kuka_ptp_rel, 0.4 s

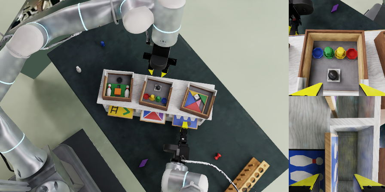R joints 20 -36 -36 107 113 42 108, 680 -196 99, 69 72 -7, 5 5 100, 37. L joints -13 -62 -13 39 35 -16 112, 691 43 283, -28 -24 -93, -65 76 0, 36. Camera 362 -313 1533, 17 23 -96, 81 -59 0

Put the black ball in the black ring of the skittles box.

R: PTP_REL {A1 -0.14, A2 0.21, A3 0.12, A4 0.13, A5 -0.15, A6 0.01, A7 0.14}
R: GRIP(38.4)
L: GRIP(36.0)
